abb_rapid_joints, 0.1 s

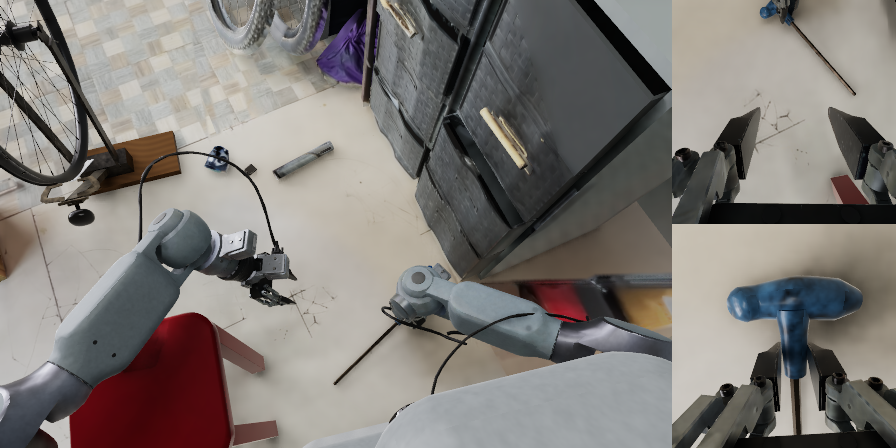R joints -47 60 -30 87 126 20 69, 292 -130 22, -1 0 -100, -87 -50 1, 20. L joints 18 -38 37 -92 -13 16 69, 364 118 243, -20 -53 -83, -97 20 11, 52. Camera 114 81 1194, 37 -8 -93, -21 -98 0
T_ROB_R: MoveAbsJ [-47.3,59.9,-30.4,87.2,126.2,19.6,68.6], vmax, fine, tool0;
T_ROB_R: g_MoveTo 20.2;
T_ROB_L: MoveAbsJ [17.9,-37.6,37.4,-91.8,-13.2,15.7,68.8], vmax, fine, tool0;
T_ROB_L: g_MoveTo 52.5;

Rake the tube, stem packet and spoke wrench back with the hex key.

T_ROB_R: MoveAbsJ [-47.4,59.9,-29.0,91.8,127.1,24.3,72.0], vmax, fine, tool0;
T_ROB_R: g_MoveTo 0.0;
T_ROB_L: g_MoveTo 52.2;
